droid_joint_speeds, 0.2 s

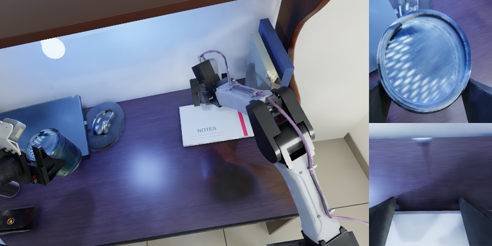R joints 20 138 104 -14 16 16, 567 -79 19, 70 -3 -71, -4 -100 1, 87. L joints 46 85 76 -55 53 57, 305 397 228, 76 -36 -54, -42 -91 1, 84. Camera 2 -3 738, 55 5 -84, -13 -98 -14

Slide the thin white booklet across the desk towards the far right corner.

[0.05, -0.18, 0.01, -0.80, -0.18, 0.18, 0.00, 0.00, 0.00, 0.00, 0.00, 0.00, 0.00, 0.22]
